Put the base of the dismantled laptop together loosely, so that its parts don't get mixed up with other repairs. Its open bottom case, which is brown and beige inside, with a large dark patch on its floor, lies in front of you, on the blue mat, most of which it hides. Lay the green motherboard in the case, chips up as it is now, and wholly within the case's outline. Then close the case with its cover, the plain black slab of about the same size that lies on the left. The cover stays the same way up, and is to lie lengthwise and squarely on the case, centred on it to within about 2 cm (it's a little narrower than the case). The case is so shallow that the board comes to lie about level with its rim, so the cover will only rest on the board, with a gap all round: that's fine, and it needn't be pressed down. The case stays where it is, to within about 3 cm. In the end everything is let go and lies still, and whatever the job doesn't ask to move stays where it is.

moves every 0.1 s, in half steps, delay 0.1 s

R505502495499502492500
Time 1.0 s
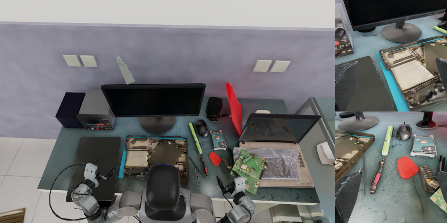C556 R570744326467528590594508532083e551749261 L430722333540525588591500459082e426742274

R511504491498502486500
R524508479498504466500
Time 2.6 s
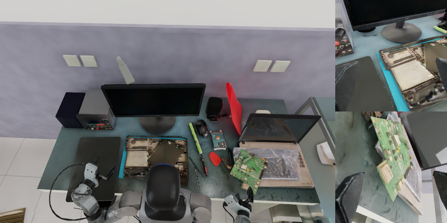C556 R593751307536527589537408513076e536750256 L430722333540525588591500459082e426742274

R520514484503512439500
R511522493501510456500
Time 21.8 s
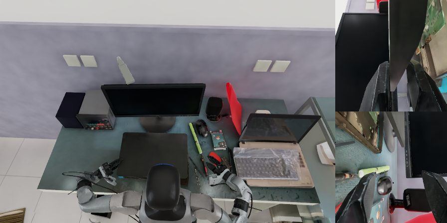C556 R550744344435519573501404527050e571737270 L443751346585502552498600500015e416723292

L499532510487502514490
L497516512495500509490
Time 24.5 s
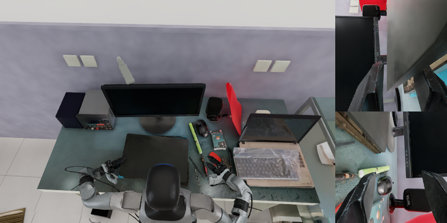C556 R550744344435519573501404527050e571737270 L443756347585516550487599491033e417724295

L504500504487500524514
L504500504487500524508
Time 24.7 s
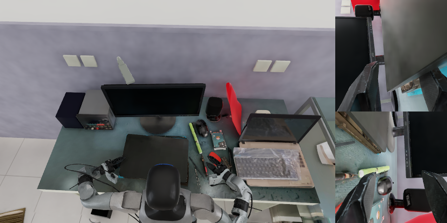C556 R550744344435519573501404527050e571737270 L443756347584525549479597487043e416721294

L494498499490500519507
L483498492493500513500
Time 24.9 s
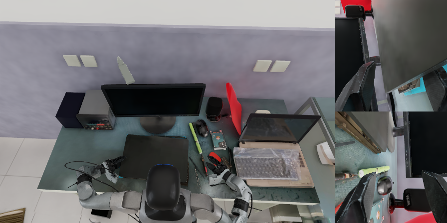C556 R550744344435519573501404527050e571737270 L443756347582532548473595483048e416719294

L468500486497498506500
L459500481
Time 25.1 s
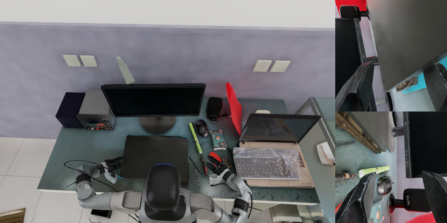C556 R550744344435519573501404527050e571737270 L441756346581534547471594482050e416717294

L455490477
L455480475
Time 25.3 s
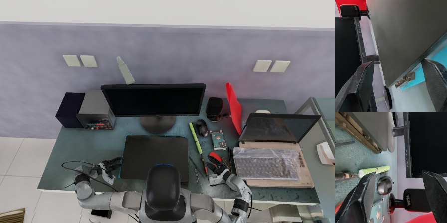C556 R550744344435519573501404527050e571737270 L438755344581533548472594483050e416716294

L450464472498492502500
L446452468500484500500
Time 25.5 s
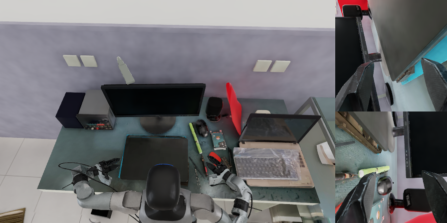C556 R550744344435519573501404527050e571737270 L434753341581535548471594481050e416712293

L449442478504480498500
L461430494513482492500
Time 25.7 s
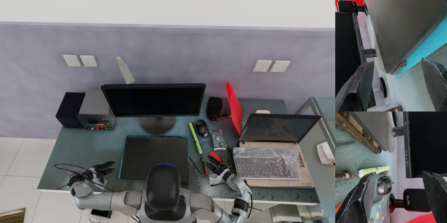C556 R550744344435519573501404527050e571737270 L429750336577538551471592474050e417707293

L472442505517486494500e511460509
L475462495512488499500e507470495
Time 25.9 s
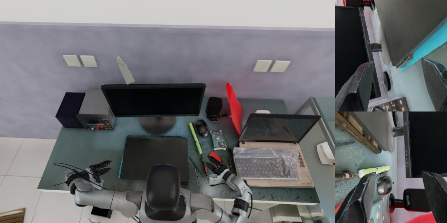C556 R550744344435519573501404527050e571737270 L426744337577531556477595478050e417704292

L486476498507492505500e511462507
L501464526519500504500e513464525
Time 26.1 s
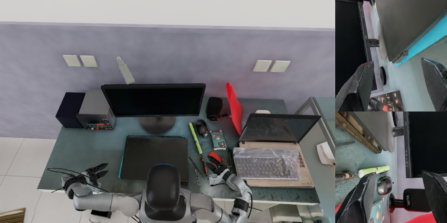C556 R550744344435519573501404527050e571737270 L423748331573540555476591466050e417703292

L510450547532504500500e510478521
L503454540530502501500e507484511
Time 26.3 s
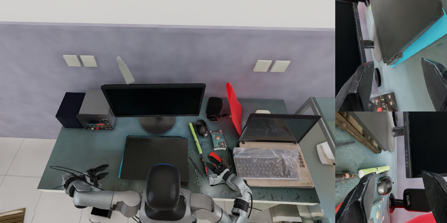C556 R550744344435519573501404527050e571737270 L425746334575536555477593471050e418702293

L497466525521500504500e507486505
L492474515515500504500
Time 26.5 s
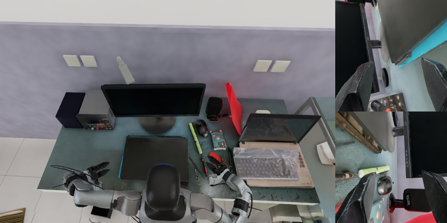C556 R550744344435519573501404527050e571737270 L426745335575533557477594475050e418702294

L493482509508500503500
L492492503
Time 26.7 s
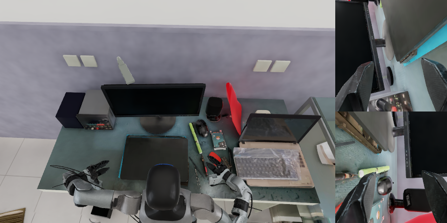C556 R550744344435519573501404527050e571737270 L426742338576530559477596481050e418701294

L493504495
L496504496
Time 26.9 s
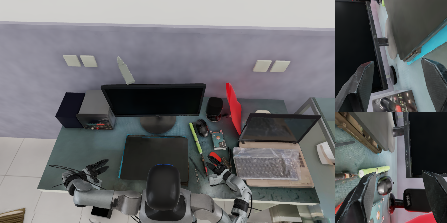C556 R550744344435519573501404527050e571737270 L425742337575531558477595480050e418701294

hold
hold
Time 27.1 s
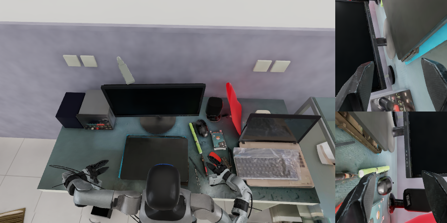C556 R550744344435519573501404527050e571737270 L425742337575531558476595479050e418701294

hold
hold
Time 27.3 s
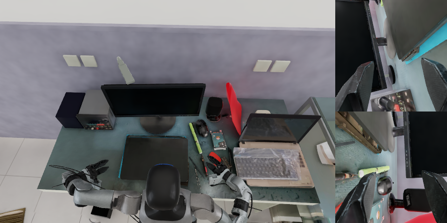C556 R550744344435519573501404527050e571737270 L425742337575531559476595479050e418701294

hold
hold
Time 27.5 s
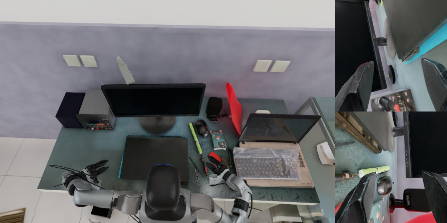C556 R550744344435519573501404527050e571737270 L425742337575531559476595479050e418701294

hold
hold
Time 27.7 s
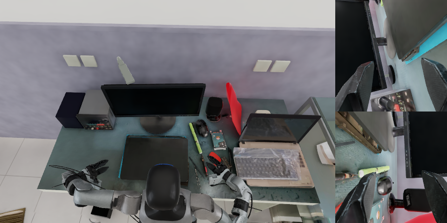C556 R550744344435519573501404527050e571737270 L425742337575531559476595479050e418701294

hold
hold
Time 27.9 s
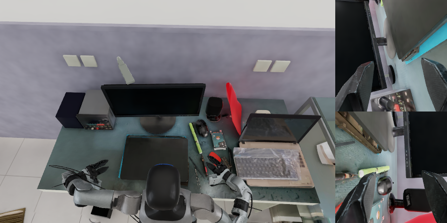C556 R550744344435519573501404527050e571737270 L425742337575531559476595479050e418701294

hold
hold
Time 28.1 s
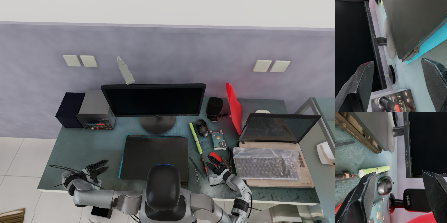C556 R550744344435519573501404527050e571737270 L425742337575531559476595479050e418701294

hold
hold
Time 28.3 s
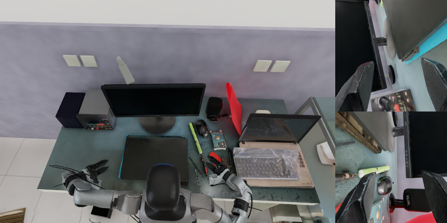C556 R550744344435519573501404527050e571737270 L425742337575531559476595479050e418701294

done
